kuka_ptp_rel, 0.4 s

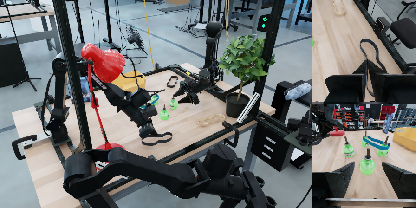R joints 37 98 8 57 47 26, -60 -169 51, 25 90 -37, 96 -27 0, 67. L joints -33 104 52 3 3 -11, -249 104 56, -40 -51 -76, -88 45 16, 2. Camera -1011 598 784, 71 -46 -53, -55 -83 -1

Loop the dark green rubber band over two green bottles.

R: PTP_REL {A1 0.31, A2 -14.24, A3 2.66, A4 -24.19, A5 2.65, A6 12.32}
R: GRIP(79.8)
L: PTP_REL {A1 2.15, A2 -1.20, A3 1.30, A4 -2.76, A5 -1.25, A6 -0.65}
L: GRIP(0.0)
